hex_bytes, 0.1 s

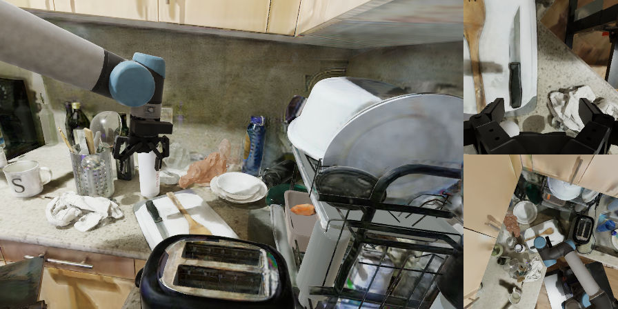R -224 324 598, -10 99 -7, -82 -12 -56, 85. Camera 519, 4 39 92, 99 -10 0

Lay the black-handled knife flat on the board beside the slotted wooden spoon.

done
